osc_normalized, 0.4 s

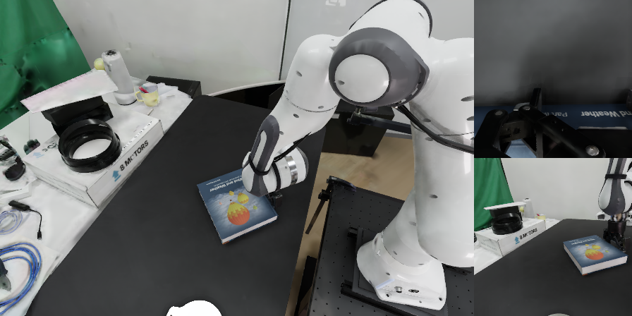R 378 -143 5, -2 1 -100, -72 70 2, 84. Camera 282 406 842, 24 -62 -75, -93 -36 0

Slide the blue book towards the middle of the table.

[0.045, 0.280, 0.044, -0.001, 0.000, -0.244, -0.99]
